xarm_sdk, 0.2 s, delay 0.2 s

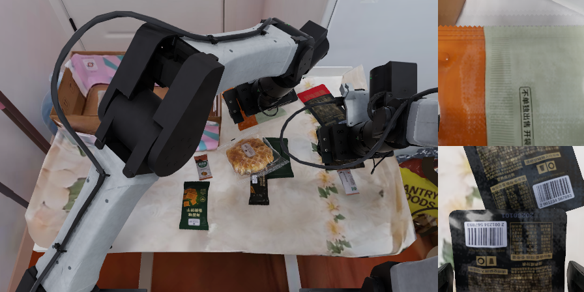R 308 -246 18, 40 5 -91, 11 -99 0, 86. L 411 -67 24, 36 19 -91, 43 -90 -2, 98. Camera -25 5 570, 52 0 -86, 0 -100 0
right.set_servo_cartesian([308.1, -245.5, 18.3, -179.8, -24.0, 6.2])
right.set_gripper_position(743)
left.set_servo_cartesian([410.6, -67.1, 24.0, -178.8, -24.0, 24.7])
left.set_gripper_position(846)

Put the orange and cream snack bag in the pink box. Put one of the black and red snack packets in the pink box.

right.set_servo_cartesian([306.7, -245.8, 16.6, -179.8, -23.8, 6.4])
right.set_gripper_position(741)
left.set_servo_cartesian([411.6, -64.9, 22.2, -178.5, -24.2, 24.7])
left.set_gripper_position(850)
